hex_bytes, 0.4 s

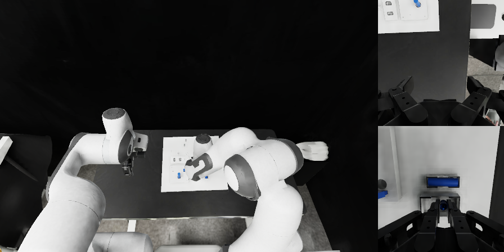R 87 1052 540, 2 100 -1, 4 -2 -100, 11. L -234 786 438, -1 100 -2, 1 -2 -100, 85. Camera 1093, 2 76 65, 100 -2 0

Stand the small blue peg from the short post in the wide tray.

7F88027FB800800800FFF800800800800800800003
